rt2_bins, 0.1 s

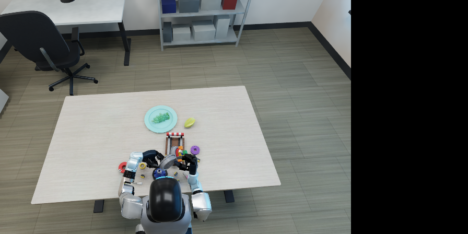R 241 -58 227, 0 93 36, 38 -34 86, 26, tips -54 66 112, -51 99 120, -62 49 36. L 223 35 204, -81 -56 16, 52 -82 -24, 16, tips 1 70 122, 1 95 129, 42 42 54. Camera -154 -32 1215, 56 -3 -83, -7 -100 -1

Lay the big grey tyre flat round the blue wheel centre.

0 128 128 128 128 128 128 197 128 128 128 128 128 128 128 128 128 128 128 128 128 128 128 255 128 128 128 128 128 128 128 128 128
